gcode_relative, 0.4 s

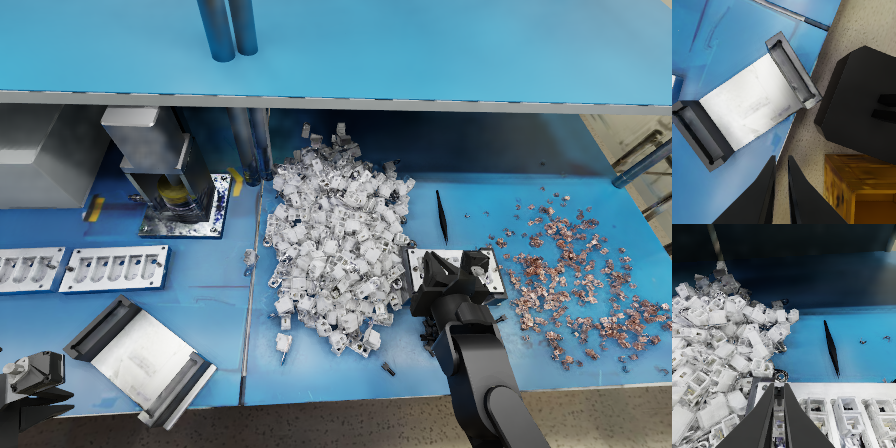R 632 -279 88, 95 0 -31, -2 -100 -6, 7. L 452 205 133, 11 -32 -94, -94 -34 0, 9. Camera 432 -68 553, 50 -10 -86, -7 -99 8

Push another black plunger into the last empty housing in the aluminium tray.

T1 G91 G1 X-0.6 Y0.0 Z-3.1 A0.0 B0.0 C0.0 S1.6
T2 G91 G1 X0.0 Y0.0 Z0.0 A0.0 B0.0 C0.0 S9.2
